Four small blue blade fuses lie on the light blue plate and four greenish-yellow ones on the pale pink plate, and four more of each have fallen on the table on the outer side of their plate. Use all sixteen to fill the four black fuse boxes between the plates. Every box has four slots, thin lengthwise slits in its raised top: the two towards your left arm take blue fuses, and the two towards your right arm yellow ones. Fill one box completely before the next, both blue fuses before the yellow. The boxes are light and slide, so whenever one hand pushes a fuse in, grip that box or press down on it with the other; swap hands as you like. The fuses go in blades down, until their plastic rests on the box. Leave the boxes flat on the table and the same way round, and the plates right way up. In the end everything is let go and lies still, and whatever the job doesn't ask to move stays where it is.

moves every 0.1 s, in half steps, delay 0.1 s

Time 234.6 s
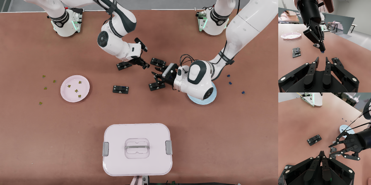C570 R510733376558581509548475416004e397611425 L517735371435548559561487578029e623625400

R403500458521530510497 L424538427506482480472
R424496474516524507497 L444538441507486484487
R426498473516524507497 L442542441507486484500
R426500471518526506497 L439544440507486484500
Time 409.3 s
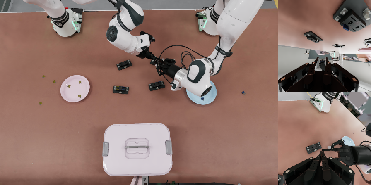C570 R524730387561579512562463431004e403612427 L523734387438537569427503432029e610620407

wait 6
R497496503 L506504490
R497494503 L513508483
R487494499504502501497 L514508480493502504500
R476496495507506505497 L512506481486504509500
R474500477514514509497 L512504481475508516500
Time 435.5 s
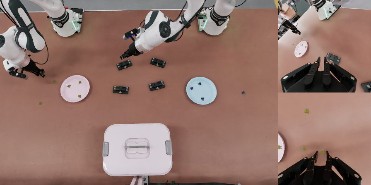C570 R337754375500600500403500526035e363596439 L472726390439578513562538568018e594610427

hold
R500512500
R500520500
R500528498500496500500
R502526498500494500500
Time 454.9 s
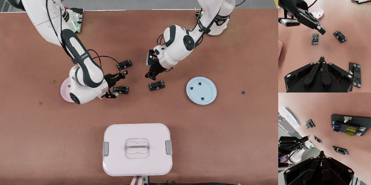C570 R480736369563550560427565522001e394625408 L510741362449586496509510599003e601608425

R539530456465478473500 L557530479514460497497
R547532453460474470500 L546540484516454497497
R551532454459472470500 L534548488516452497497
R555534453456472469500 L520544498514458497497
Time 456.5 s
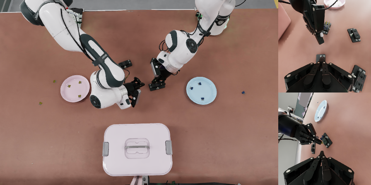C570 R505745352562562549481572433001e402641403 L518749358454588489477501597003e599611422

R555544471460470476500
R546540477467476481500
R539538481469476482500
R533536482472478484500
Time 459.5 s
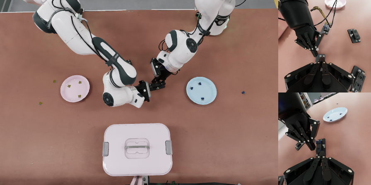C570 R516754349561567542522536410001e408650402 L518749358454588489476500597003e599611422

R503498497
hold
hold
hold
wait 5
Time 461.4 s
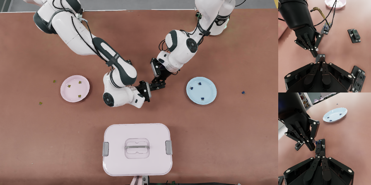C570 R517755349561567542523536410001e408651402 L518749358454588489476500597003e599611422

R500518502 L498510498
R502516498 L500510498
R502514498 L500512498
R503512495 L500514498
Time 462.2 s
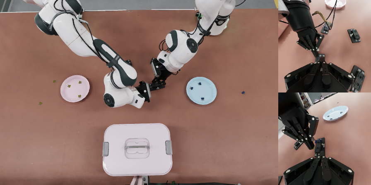C570 R517757350561567543523537410000e408653402 L518750358454588489475499597003e599611422

R502508498 L497518495
R502508498 L497518495
R502506498 L497518495
R502506498 L497518495
R502506498 L497518495
R502506498 L495516495
R502506498 L495512495
R502504498 L493510497
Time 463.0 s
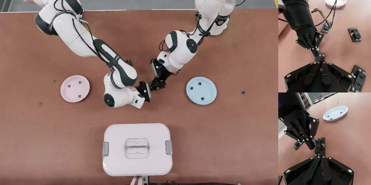C570 R517757350561567543523536410000e408653402 L519751359454588489475499597003e599611421

R500504498 L493508497
R500504498 L494508499
R500504498 L495510495
R500504498 L496510493
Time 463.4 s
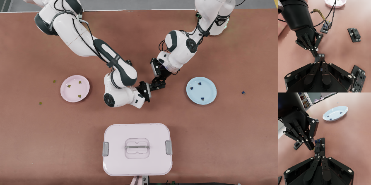C570 R517757349561567542523536410000e408653402 L518751359454588489475500597003e599611421

R500504498 L497512488
R500504498 L497512486
R500504498 L495514489
R500504498 L494516491
R500504498 L492516492
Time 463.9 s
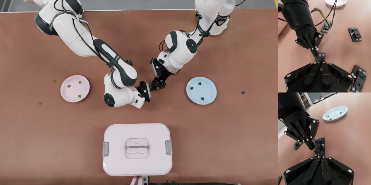C570 R517757349561567542523536410000e408653402 L519752359454588489475500597003e599611421

R500504498 L492516492
R498504498 L492516492
R498504498 L492516492
R498504498 L492516492
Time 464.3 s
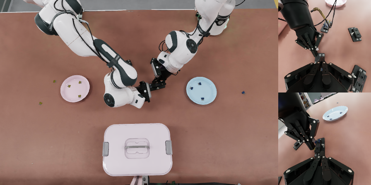C570 R517757349561567542523536410000e408653402 L519752359454588489476500597003e599612421

R498504498 L492516492
R498504498 L492516492
R498504498 L494516491
R498504500 L495516495
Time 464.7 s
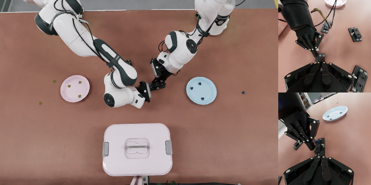C570 R517757349561567542523536410000e408653402 L518752358454588488476500597003e599612420

R498504500 L497510495
R498504500 L495502497
R498504500
R498504500
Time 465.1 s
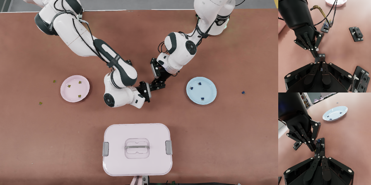C570 R517757349561567542523536410000e408653402 L518753358454588489476500597003e598613419

R498504500
R498504500
R498504500
R498504500
R498504500
R498504500
R498504500 L500498498500500500522
R498504500 L500494500500500500522
R498504500 L500492500500500500522
R498504500 L500490500500500500510
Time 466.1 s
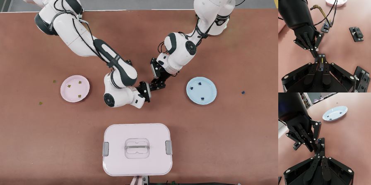C570 R517757349561567542523536410000e408653402 L518754358454588489476500597020e598613419

R498500502 L502480502
R500496502 L502472502
R500488502 L505462505
R498482502 L508450508
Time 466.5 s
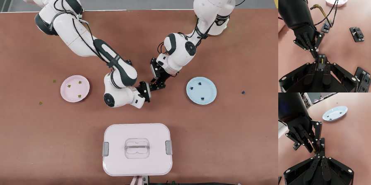C570 R517757349561567542523536409000e408653402 L517754357454588489476500597025e598614419

R491470504 L513436513
R481458506 L519422520
R469444509 L518418525500506498500
R458430514 L519422529500512498500
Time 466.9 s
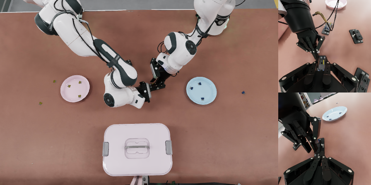C570 R517757348561568541522535409000e408652402 L516749356452587488476501597025e599612421

R451420517 L510424537497524497493
R449414518 L501426543495532497493
R435412519508506508535 L483428553491538498494
R420414518515516519535 L469430562489542498500
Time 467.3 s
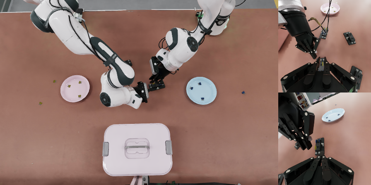C570 R513752346561568540521534408001e406648402 L513742358450586491486503599018e600608425

R427428522517516519534 L478444556491532498500
R415432521517518523520 L474452557491530498500
R403436524518520525507 L471458556491528498500
R392440522518522527500 L468460556491530498500
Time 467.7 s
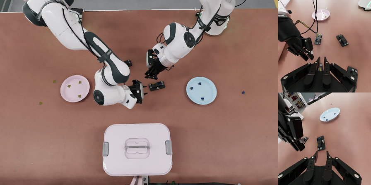C570 R504747344559572537509540409035e402639404 L506736364448585495503508600018e601606428

R382440522518524527500 L461460556491530498500
R378440521518524525500 L459460554492530500500
R374442524520524524500 L456460551490530500500
R398446529517518519500 L472466539492524500500
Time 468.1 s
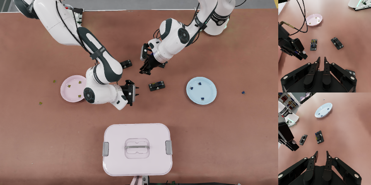C570 R492745342555576534495544410035e399632406 L498733370446584498514512598018e600606429

R400450529517520519500 L470470540492524500500
R398452529517522521500 L466474540492526500500
R389454527517524523500 L459474544492528500500
R406454529515520519500 L465480537494522499500
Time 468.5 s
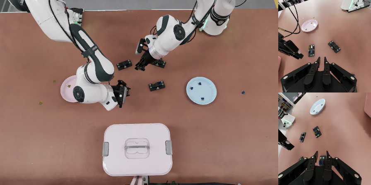C570 R480743340552579532482547413035e395626408 L492730375444583500525516596018e599606430

R404452528514520517500 L463484537492522500500
R400452529514522517500 L459488538492524500500
R389454527515526521500 L454488541490528500500
R406454529514522515500 L462488533492522500500
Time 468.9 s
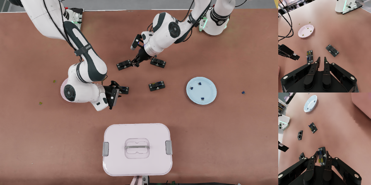C570 R468742338548582530470548417035e393622410 L485729380443582503534520592018e597606430

R406454529514524515500 L465488528492524500500
R402456530514524517500 L469490527490524500500
R392458528515528519500 L467488528488526503500
R411458532514522515500 L475490526490522502500
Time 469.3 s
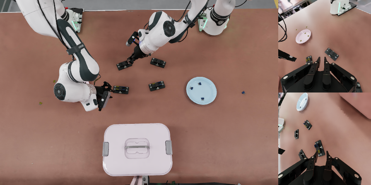C570 R455742337544585528457547423035e390619412 L479728384442581506543524587018e596608429

R409458533513524513500 L479490523490522502500
R407458531512526516500 L482490518488524503500
R396460529512530518500 L483490516488526503500
R415460531511526514500 L489490513490520502500
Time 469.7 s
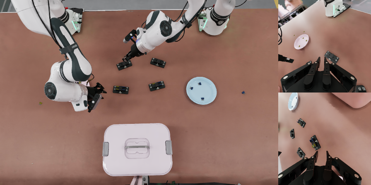C570 R441742335539589525444545430035e387615414 L474728388440580509552530580018e594609427

R412460530511526512500 L492492510490522502500
R408462529509528512500 L496492509488524503500
R397464527510532516500 L498492509487526505500
R416464529509526512500 L500492508490522502500
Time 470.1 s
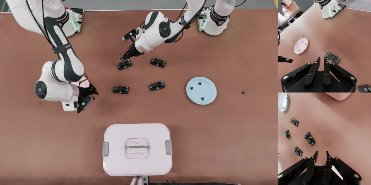C570 R431742334536590524435542437035e385613415 L472727389439579511557534575018e594611426

R416464527507528513500 L504492507494514501500
R414466527507530513500 L504492507496508499500
R403468526507534515500 L504492509497506497500
R420468528507528511500 L506490509497506497500
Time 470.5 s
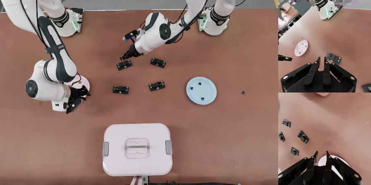C570 R419742333531593521425538446035e383612416 L472728388438578512560537571018e595611424

R418468529506528509500 L506490509497506497500
R414470527507530511500 L506492509497506497500
R403472526505534513500 L506492509497506497500
R422470528504528509500 L508492508497506497500
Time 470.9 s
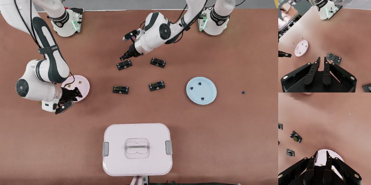C570 R406742331527594519417533456035e380611417 L471727388438578512560537570018e595612424

R422470528504530509500 L508492508497506497500
R420472528504532509500 L508492510497506497500
R408474527505534511500 L507492511497506497500
R427474529504528507500 L508492508497506497500
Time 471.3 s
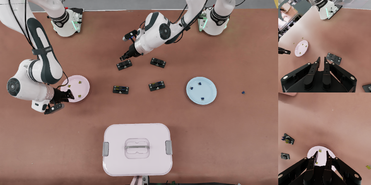C570 R393743329522596516409526468035e378610417 L471727388438578512561537570018e595612424

R425474529504530507500 L508492508497504497500
R422476528504532507500 L508492508497504497500
R412478526502536510500 L508492508497504497500
R428476528504530507500 L508492508497504497500
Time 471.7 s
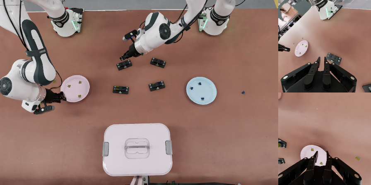C570 R382744328519597513405522477035e377610417 L471727388438578512561537570018e595612424

R427480529501532506500 L508492508497504497500
R424484527502534508500 L508494508
R413488526502536508500 L510494508
R430486528501530506500 L512496506
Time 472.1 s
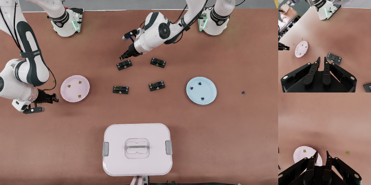C570 R370745327515598510402516489035e375610417 L471727389438578512562538568018e595611424

R428492524501532506500 L512496506
R425498521502534508500 L512496506
R414504519500538510500 L512496506
R435504521501530506500 L512496506
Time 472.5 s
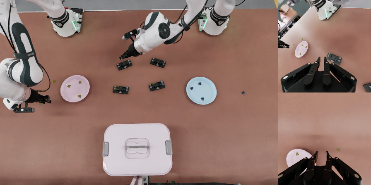C570 R357746326510599506401510504035e373610416 L471727389438578512562539568018e595611424

R439510522501532506500 L512496506
R445510520501534506500 L512496506
R447510520499536506500 L512496506
R455506520499532504500 L510496506
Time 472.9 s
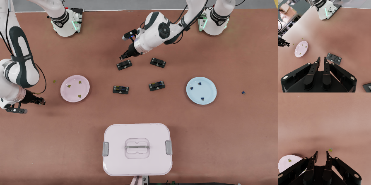C570 R348749326506600504401506516035e372612414 L471727389439578512562538569018e595611424

R464508522499532504500 L508496506
R472506523499532504500 L505496503
R479506523498530502500 L502498502
R483504524500528502500
